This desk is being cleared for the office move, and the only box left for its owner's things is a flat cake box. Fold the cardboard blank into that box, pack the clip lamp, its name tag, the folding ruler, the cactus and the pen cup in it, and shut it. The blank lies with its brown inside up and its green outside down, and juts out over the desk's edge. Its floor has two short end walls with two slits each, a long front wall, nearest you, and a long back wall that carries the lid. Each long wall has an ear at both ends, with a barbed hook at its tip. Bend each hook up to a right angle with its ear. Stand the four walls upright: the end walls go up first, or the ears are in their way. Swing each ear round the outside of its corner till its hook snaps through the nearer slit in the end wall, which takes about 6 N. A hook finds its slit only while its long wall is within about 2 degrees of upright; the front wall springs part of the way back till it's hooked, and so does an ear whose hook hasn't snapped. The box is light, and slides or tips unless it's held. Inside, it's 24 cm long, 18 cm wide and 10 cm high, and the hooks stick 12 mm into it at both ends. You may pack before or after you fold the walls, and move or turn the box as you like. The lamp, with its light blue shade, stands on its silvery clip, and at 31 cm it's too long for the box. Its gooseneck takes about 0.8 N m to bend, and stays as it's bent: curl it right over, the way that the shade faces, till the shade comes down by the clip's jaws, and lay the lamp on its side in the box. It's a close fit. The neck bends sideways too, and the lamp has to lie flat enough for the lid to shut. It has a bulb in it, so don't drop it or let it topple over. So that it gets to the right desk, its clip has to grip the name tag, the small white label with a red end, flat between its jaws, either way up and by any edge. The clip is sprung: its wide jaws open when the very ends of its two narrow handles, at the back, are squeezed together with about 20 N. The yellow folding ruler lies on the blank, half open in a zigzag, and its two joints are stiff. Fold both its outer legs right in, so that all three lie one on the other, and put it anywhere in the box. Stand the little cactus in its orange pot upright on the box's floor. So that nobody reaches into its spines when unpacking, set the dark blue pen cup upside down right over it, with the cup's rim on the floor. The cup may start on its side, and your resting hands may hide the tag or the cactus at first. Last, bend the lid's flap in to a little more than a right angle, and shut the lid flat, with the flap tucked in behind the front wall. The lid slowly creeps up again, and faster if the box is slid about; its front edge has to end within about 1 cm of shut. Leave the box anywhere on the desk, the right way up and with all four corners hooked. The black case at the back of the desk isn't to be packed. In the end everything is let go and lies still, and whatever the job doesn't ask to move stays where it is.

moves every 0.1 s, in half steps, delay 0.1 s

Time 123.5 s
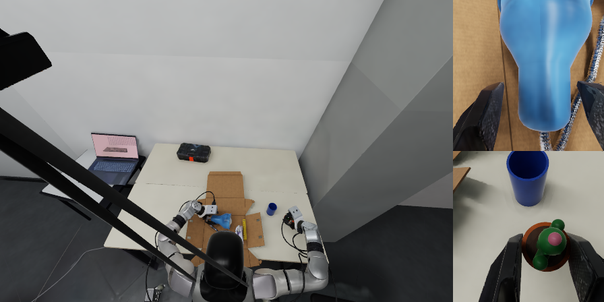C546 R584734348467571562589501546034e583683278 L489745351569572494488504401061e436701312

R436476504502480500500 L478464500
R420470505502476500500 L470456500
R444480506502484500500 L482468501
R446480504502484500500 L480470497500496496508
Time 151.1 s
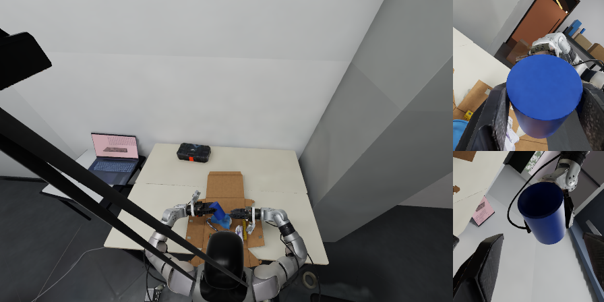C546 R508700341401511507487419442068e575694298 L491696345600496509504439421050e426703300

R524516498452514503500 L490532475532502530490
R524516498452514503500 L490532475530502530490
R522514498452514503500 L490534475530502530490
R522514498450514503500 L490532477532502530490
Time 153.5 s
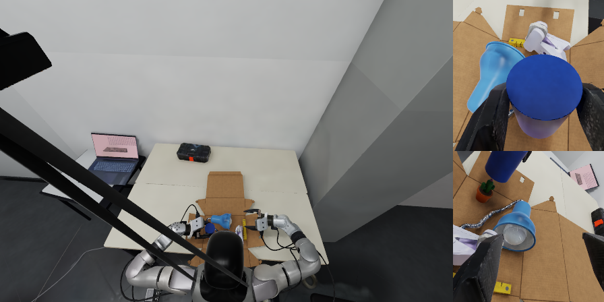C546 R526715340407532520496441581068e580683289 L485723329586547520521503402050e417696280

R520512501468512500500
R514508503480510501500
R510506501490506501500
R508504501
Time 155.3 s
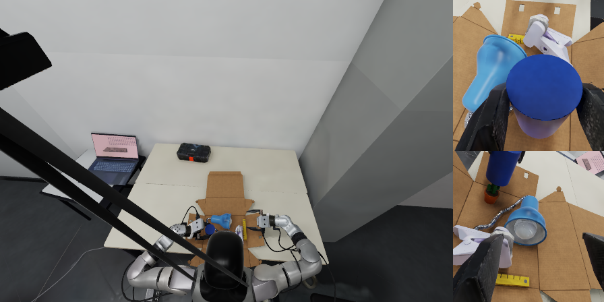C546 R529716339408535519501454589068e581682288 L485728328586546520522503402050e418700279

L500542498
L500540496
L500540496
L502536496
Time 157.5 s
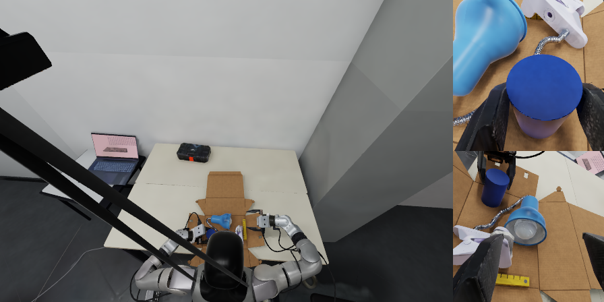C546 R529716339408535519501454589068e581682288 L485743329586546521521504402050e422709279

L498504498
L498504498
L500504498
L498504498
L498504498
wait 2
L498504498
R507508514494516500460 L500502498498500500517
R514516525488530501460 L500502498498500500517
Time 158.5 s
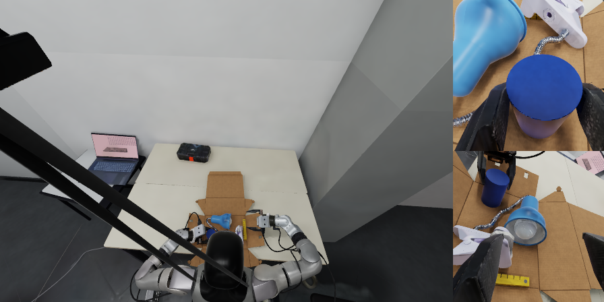C546 R529716340409535521503455589055e581682288 L485744329586546521521504402050e422709279

R521522537482542503460 L500502498500500500515
R523522539482546503465 L505484508508500495500
R523522541482546503477 L492464507506500496500
R523522539480546501495 L480448503
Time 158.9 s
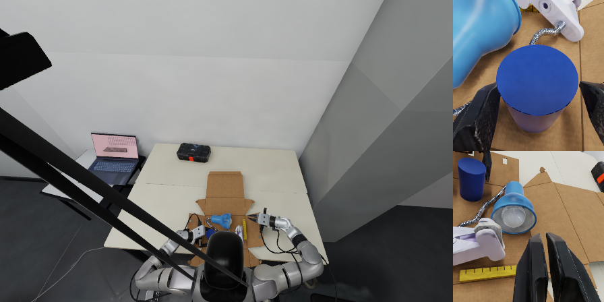C546 R532720345415537537523463590003e581681286 L484745327586548519521502402065e421708278

R523524539480546501500 L470432500
R525524538480546501500 L468428498
R525522538482544501500 L454430503
R525520536484544501500 L444436508504500496500
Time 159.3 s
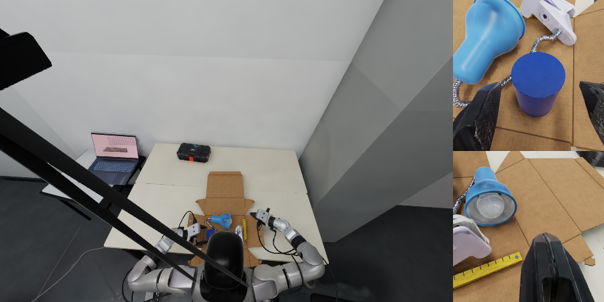C546 R536724350426541554547473584000e581680285 L478736326585549519521502402065e418701276

R518514525488532501500 L455450513506500496500
R513512521490526501500 L449456518506498496500
R514512523490526501500 L439456516504498496500
R514512525490528501500 L423454517
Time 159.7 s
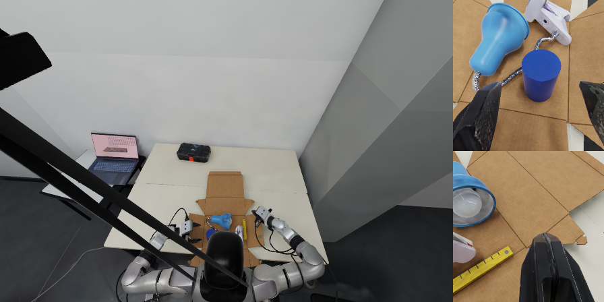C546 R539727354438545564563480575000e581680286 L469730327586548518520502402065e416695274

R509508517492520501500 L445462518506498498500
R512510523490526501500 L451468519506498498500
R516512531488534501500 L451472519
R519516537484542501500 L448474532500482500460
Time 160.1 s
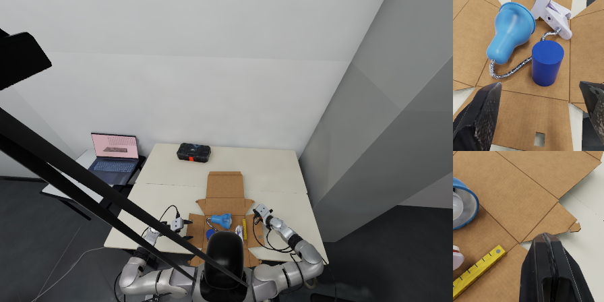C546 R541730358447550569574486566000e581681287 L460725329586548518520502402065e416692273

R525516538484544501500 L451480539496466502460
R525518538484544501500 L463490549494456504460
R527516538484544501500 L470494558494452504466
R529516538484546501500 L482502563494452506478
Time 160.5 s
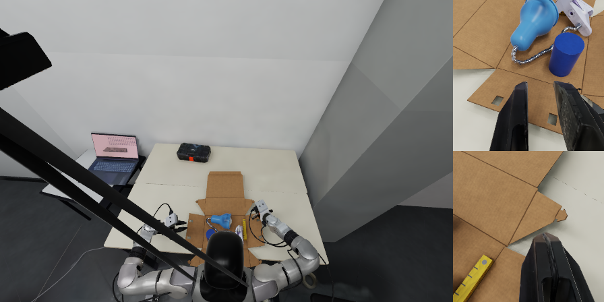C546 R544734363465557574588493547000e579682292 L452724334580551531537499407013e416690273

R529514538484546501500 L488510565492452507495
R529514538484546499500 L494516563492452507500
R529514540484546499500 L498522556490452505500
R529514540484546499500 L498524552488452505500
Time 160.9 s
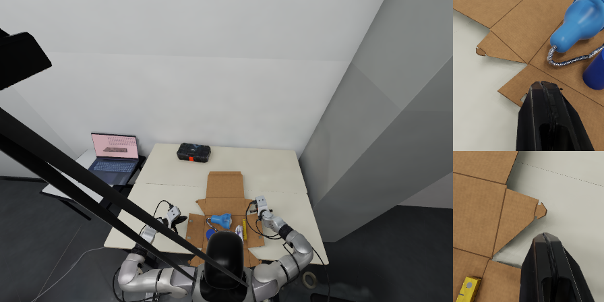C546 R547738369487566574598498520000e575685299 L451726347565556552563498423000e416689277

R531512540484546501500 L497524550488452507500
R524502528490530501500 L495526548486452507500
R517494515498516498500e492520507 L495530546486452507500
R509488507e500522496 L495532544486452507500
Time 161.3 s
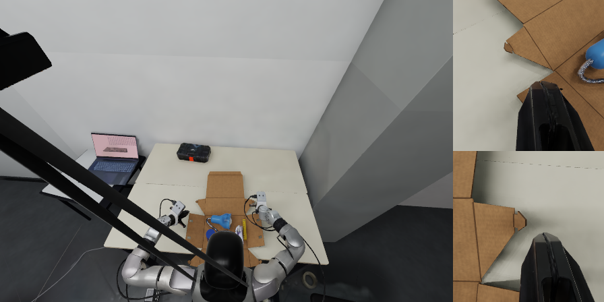C546 R551742373500573569600500500000e572688304 L452729357546560565582498443000e417692282

R501482512506500498500 L495534542484452507500
R501476514506498498500 L495532542484452507500
R501484510 L491532543486452507500
R502492504 L491530539487454509500
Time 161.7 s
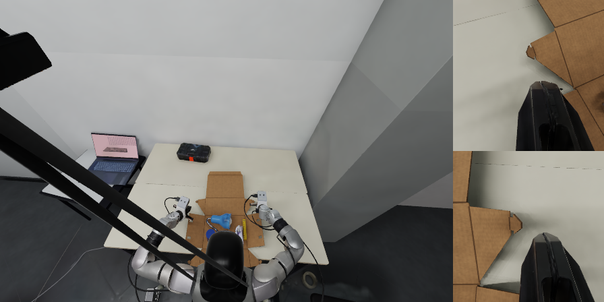C546 R551740373501572569600500499000e572691303 L452733365525566571595498468000e421698291

R502496502e500520496 L490522535489460509500
R500496502e500524494 L492516531490468507500
R500494504 L491508519494480504500
R502492504 L495504516496484502500
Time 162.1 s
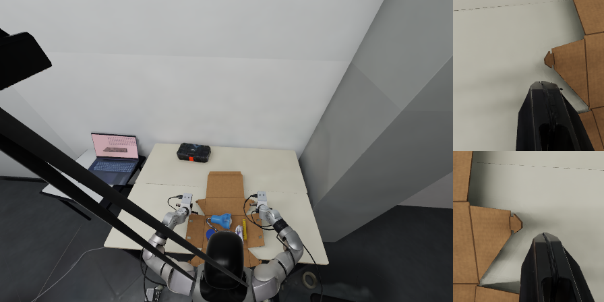C546 R551739374501571570600499500000e571692303 L452737371509571570599501487000e426703298

L497500516498486502500
R500504498 L503500520500484502500
R500504498 L499500520500484502500
Re498520496 L501498520500484502500
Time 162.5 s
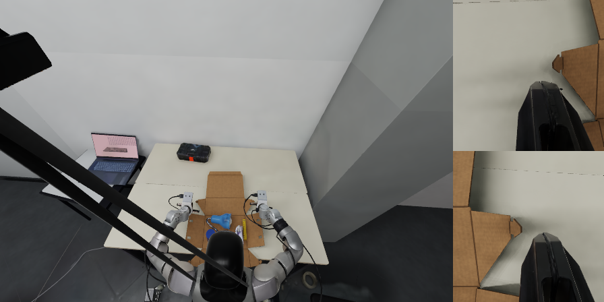C546 R551739374501571570600499500000e571693303 L451739372502572569600503494000e428705301

R500504498e498522496 L500496522500484502500
L503494516500490500500
R504494504 L503492512
L503490508
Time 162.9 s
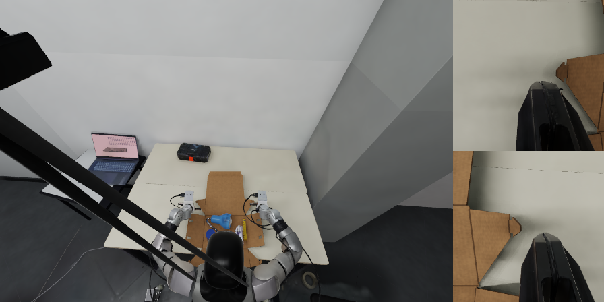C546 R551740374501572570600499500000e571695302 L451740375496573568600504502000e431706303

L505490508
L507490508
L507488508
L504492506
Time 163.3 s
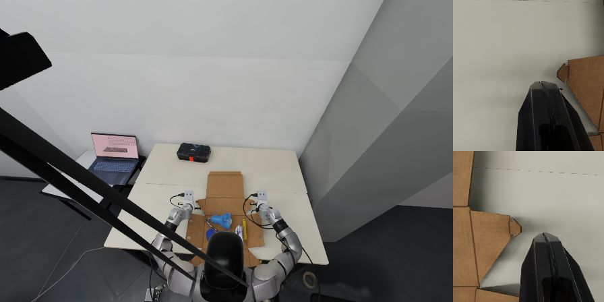C546 R551739374501571570600499500000e571695302 L451739375496573568600504502000e431706303

L502494502
hold
hold
hold
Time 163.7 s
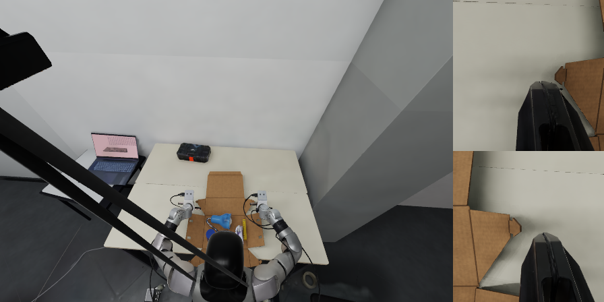C546 R551740374501572570600499500000e570696303 L451739375496573568600503502000e431706304

R499524514 L501522516
R496548530 L502548532
R497560540 L499566538
R505552538 L492564535
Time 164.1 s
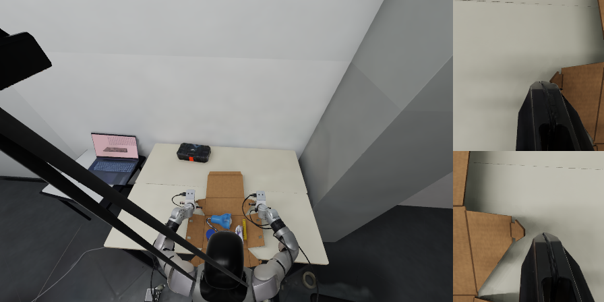C546 R550745377500572569600500500000e568697304 L453743378498573568600501502000e433707305

R508540532 L492552527
R499518518 L501528516
R490500507 L514510505
R478484498 L524494496
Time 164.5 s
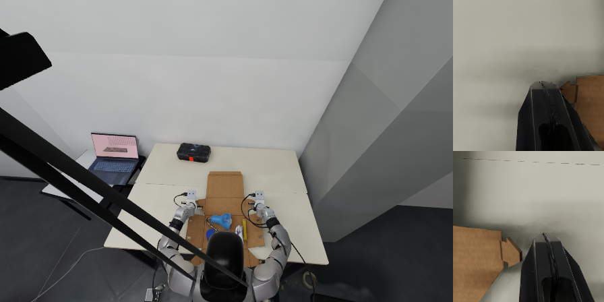C546 R550752381502572569600499499000e562700308 L452751382495573568600503504000e437708308

R470480494 L532486492
R470484494 L534488494
R476490496 L532494494
R480494497 L522498497
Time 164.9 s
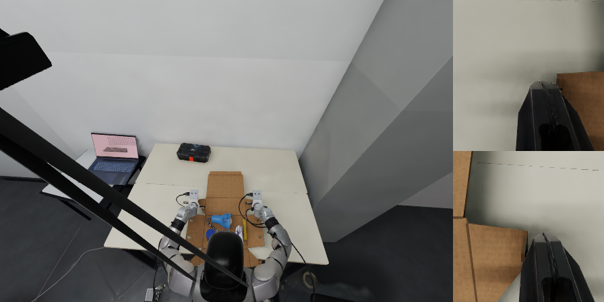C546 R546749380502571570600498499000e563700308 L456749382496572569600503503000e438709308

R480496497 L518498497
R484498499 L514498499
R486498499 L510498499
R486498499 L506498500
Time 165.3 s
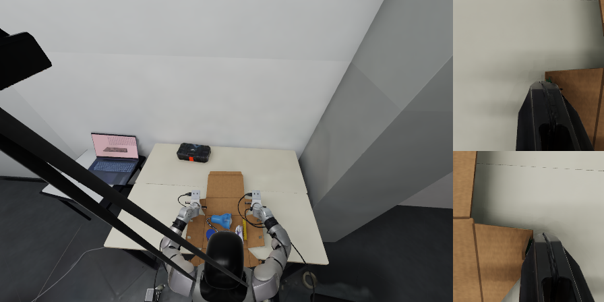C546 R546749380503571570600497498000e562700308 L458749382495573569600504503000e439709308

R486498499 L506500500
R486498499 L506500500
R488500501 L506500500
R488500501 L504498500
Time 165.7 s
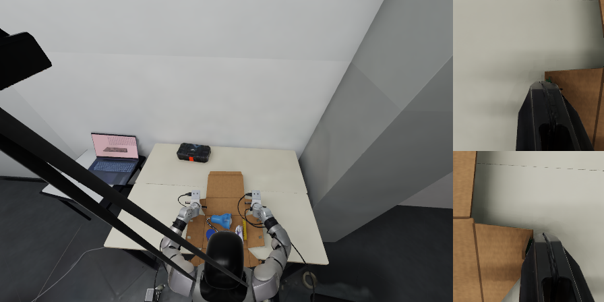C546 R545749380503571570600497498000e562700308 L458749382495573569600504503000e439709308

R488500501 L504498500
R490500501 L504500500
R492500501
R496500498
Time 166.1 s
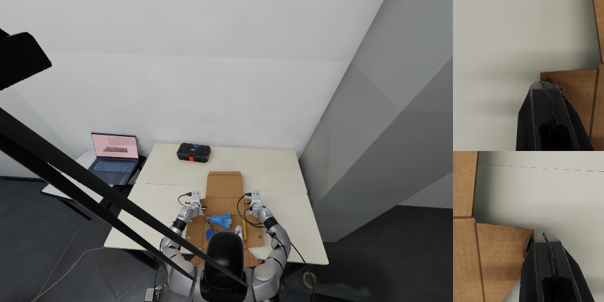C546 R544748380502571570600498499000e562700308 L458748381495573569600504503000e439709309

hold
hold
hold
hold
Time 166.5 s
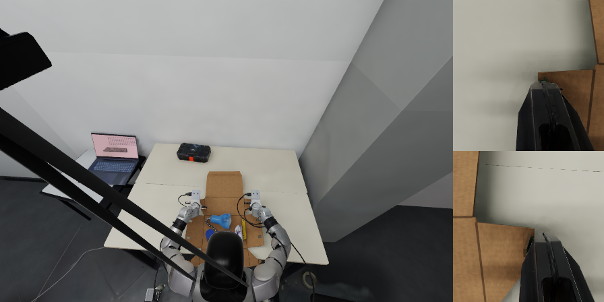C546 R544748380501571570600498499000e562700308 L458748381496573569600504502000e439709309

hold
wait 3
R520484495 L499484492500500500534
R538468491 L501470484500500500534
R540452495 L501472482500502500525
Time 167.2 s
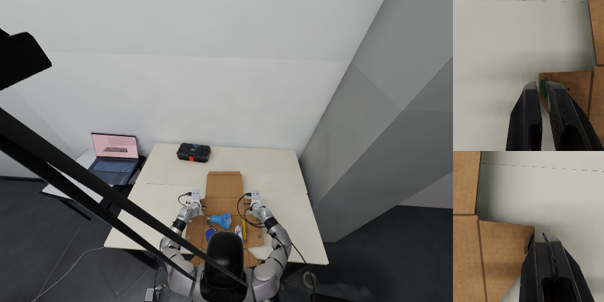C546 R544747379500572570600499501000e563699308 L459747381496572569600503502018e439709308

R538448505504506498500 L491486487498498502506
R525450508504504498500 L487494493
R525456510504506498500 L488498495
R527462508502506496500 L488498495
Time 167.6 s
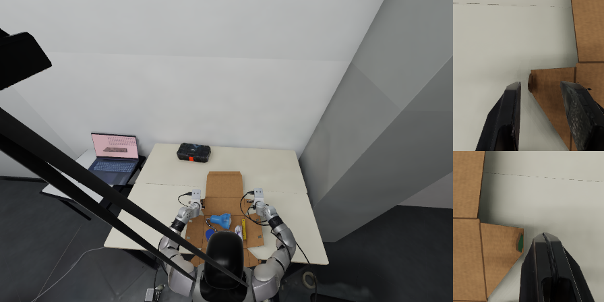C546 R547740379498572569600500503000e566695307 L460744379498572569600502501033e437709308

R527468508502508496500 L488498495
R529470508502508496500 L488498497
R529472508504508496500 L488500495
R529474508504508496500e502500498 L486500495
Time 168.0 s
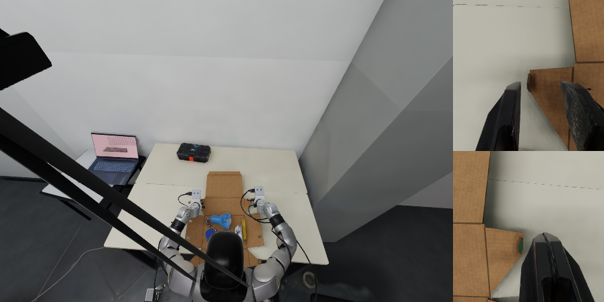C546 R547736379497572569600500503000e567693307 L460743379498572569600502501033e437709308

R527480508504508496500e500504498 L488496495
R525486508504508496500 L485494493
R526492506504508494500 L487496493
R524494504502508496500 L486498495
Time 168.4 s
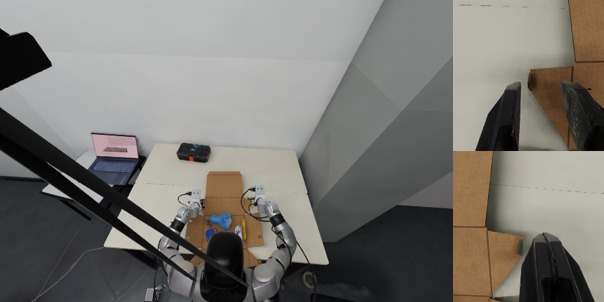C546 R547734380497572569600501503000e566694307 L460742379498572569600502501033e437709308

R524494504502508496500 L488504495
R518496503502506496500 L488504495
R512496503 L488504497
R508496501 L488504497
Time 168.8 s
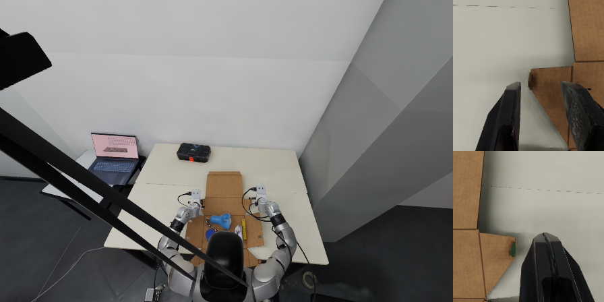C546 R550734380501572570600499500000e567694307 L460742379497572569600502501033e437709307

R504498502 L490504497
L492502499
L496500498
hold
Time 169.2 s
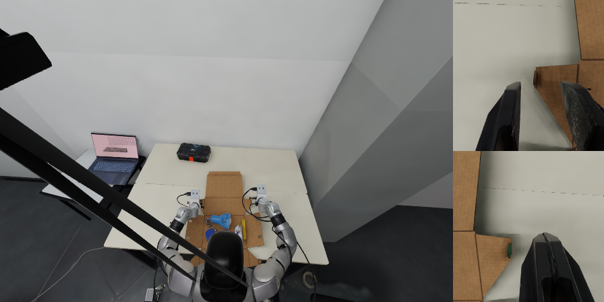C546 R550734380501571570600498500000e567693307 L459742378496573569600503502033e436709307

hold
hold
hold
R499498484498486498500 L482478507500500500477
R500496466494470496500 L463456515500500500477
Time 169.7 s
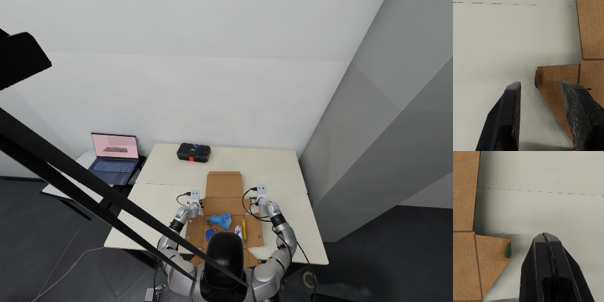C546 R551733380501571570600498500000e567693307 L458742378496573569600504502028e436708307

R498498464494470494500 L465456514500500500486
R491506459492466495500 L478468503496516500500
R491506453490460495500 L487476491494532502500
R498502444489454491500 L482476475493542509500
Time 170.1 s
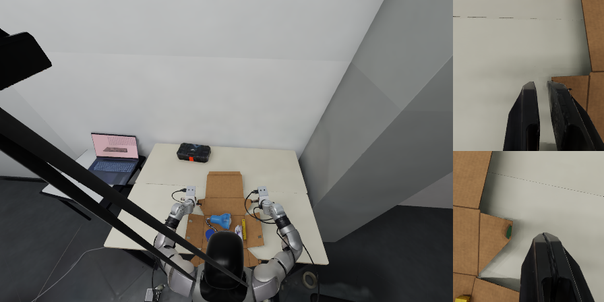C546 R551732375491573568598496517000e571690303 L453735380499573568600503497010e433703308

R496504440487452491500 L489484463491546511500
R492500442489452491500 L499488456491548509500
R496502442487452491500 L501492456493548509500
R496500444489452491500 L501494458493548509500
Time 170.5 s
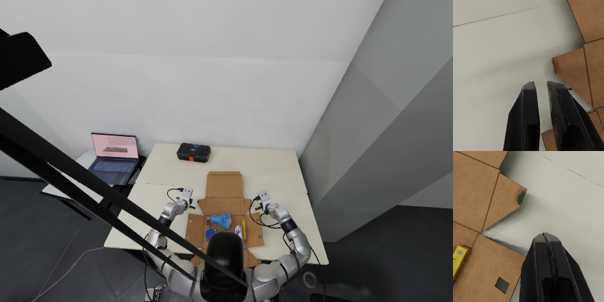C546 R552731365477577559590493543000e576685298 L450731373514576563596507471010e427695304

R498500444489452493500 L501498458493548511500
R498498444489452493500 L499500460493546511500
R500498444489452491500 L499496462495546508500
R500500446489452491500 L497494462495546508500
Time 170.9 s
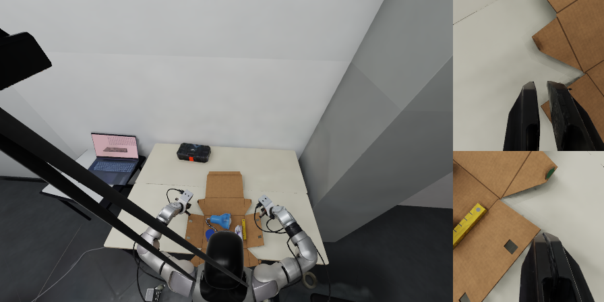C546 R553730357466581547574493567000e579681293 L451731365526580553583509445010e423689299

R500500448489452491500 L497494462495548508500
R501502450489452493500 L497496462493548511500
R503502450489454493500 L495496462495546510500
R503504452489454491500 L493496460495546510500
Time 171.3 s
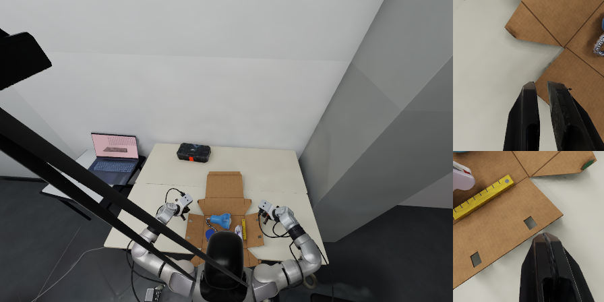C546 R553729348458585532552494585000e580678290 L451730358537584541564509424010e421684296

R505504452489454491500 L493496460495546508500
R503504452489454491500 L493500458493546509500
R505504452489454491500 L491500459493546511500
R505506454491454493500 L491502459493546511500
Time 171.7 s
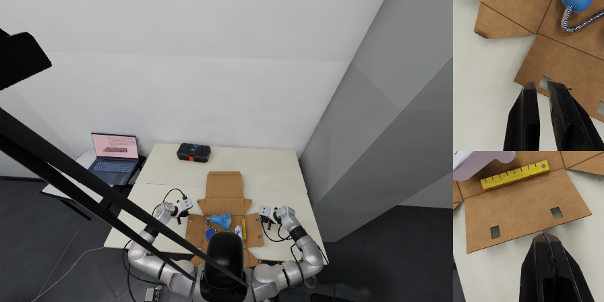C546 R552728341456589515525497597000e580677288 L451729350543586526539508408010e420681293

R505506456494454494500 L489504459493546511500
R507508455494454496500 L489506459493544511500
R507510455494454498500 L489506459493544511500
R505512456496454500500 L489506459493546511489
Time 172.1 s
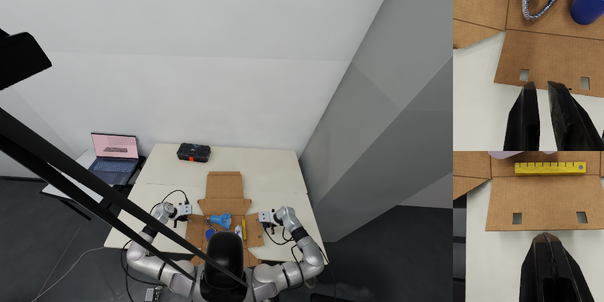C546 R552729334456590500497498600000e580677288 L451729342544589510512505401010e419680292

R505512456496454502500 L489506459495546508489
R505512456496454502500 L489508459496546506500
R505512458496454500500 L489510457498546502500
R501516458496452500500 L491510459498546500500
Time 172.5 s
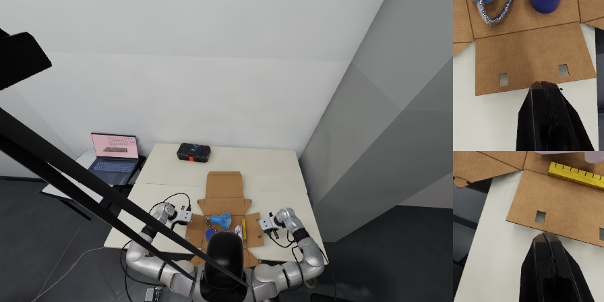C546 R553730327458590486466499594000e581678287 L451730334542591494480503402000e419680291

R501516458494452500500 L491510459498546500500
R501518458494452502500 L493510460498546500500
R503518458494454502500 L493514458498546500500
R501520458496454502500 L493516458498546500500
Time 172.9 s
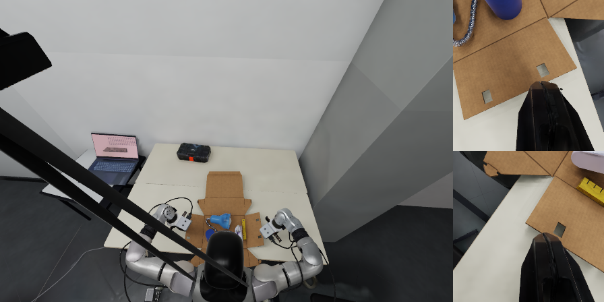C546 R552732322463590475443499582000e580679288 L450731327539591484456503410000e419681290

R501518460496454500500e495498512 L495516456498546500500
R501518462494454500500e493496517 L495518458498548500500
R501520460492454501500 L495518456498548500500
R501524458492454503500 L497520456496548500500e503500508
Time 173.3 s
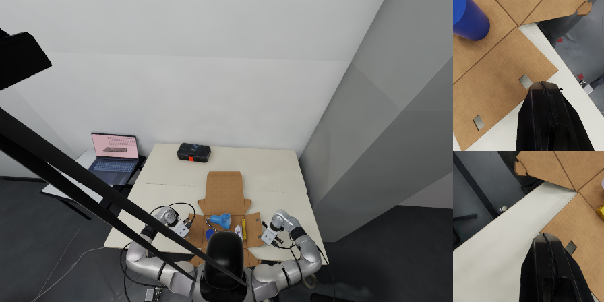C546 R552734317472590465422499562000e580679290 L449733321533590473433503426000e419682290

R501520462494454502500 L495520454496546500500e502496506
R503520462494452500500 L495522452496546500500
R503520462494454500500 L493524450494546500500
R503518462494454500500e491494517 L495522454496548500500
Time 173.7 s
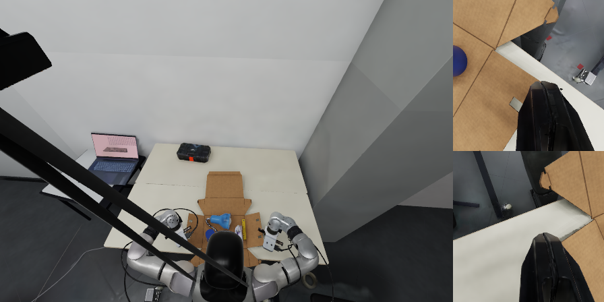C546 R551737311483589457406499535000e579681293 L449736313524590463413503451000e419682292

R501518462494454500500e491490519 L497522454496548500500
R499518460492456501500 L495520456496544500500
R501520458490462501500 L495518462496538500500e503494508
R500514470494470500500 L496516468496530502500e505492510
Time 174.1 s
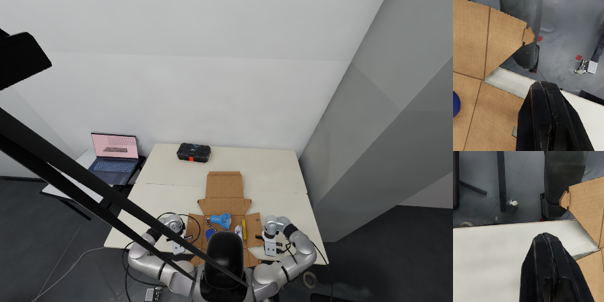C546 R552739307495589454401500511000e577680295 L449738307515590458404503473000e419683292

R500510478494482500500 L494512476496518502500
R499508484494494502500e495490508 L492514474494514502500
R497504490e495486508 L495510480496514500500
R499504488 L495510478496516500500
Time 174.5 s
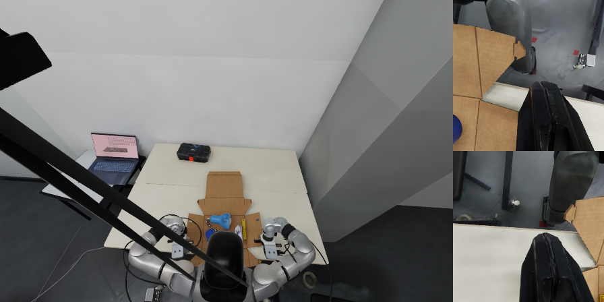C546 R551739306500589455400499499000e577680296 L449740304508590457401503488000e420683293

R501508484492502499500 L497512478496518500500
R499506490 L498512478496518500500
R500502496 L499510484496512500500e505492510
L497506488496506500500e505490508
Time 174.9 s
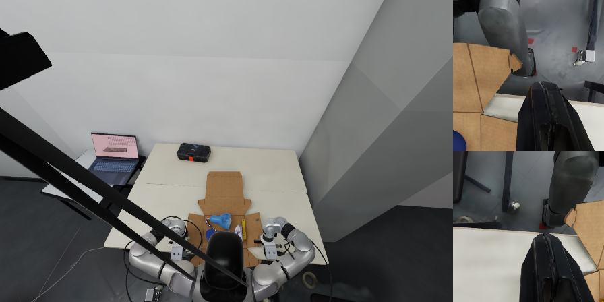C546 R551740304500588452400500499000e576679297 L449741301504590456400504498000e420683294

L493506490
L493508484492498503500
L495506492
L496504494
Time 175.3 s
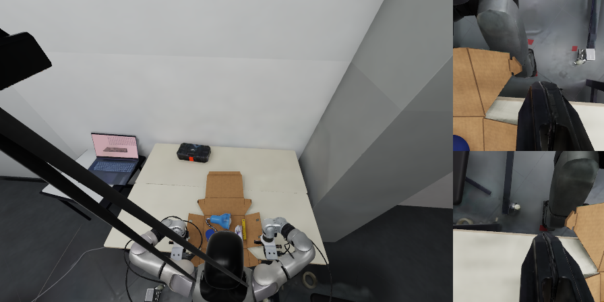C546 R551740304500587451400500500000e576679297 L449741301504590456400504499000e420682294

L496504496
hold
hold
hold
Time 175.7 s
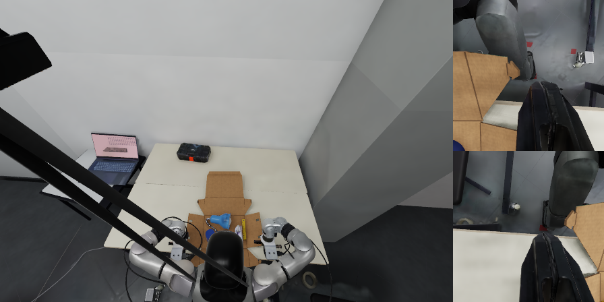C546 R551740304500587451400500500000e576679297 L448741300503589454400503499000e420682294

hold
R497526486 L503526486
R494550472 L504550474
R496564466 L504564470
R494558474 L504556478
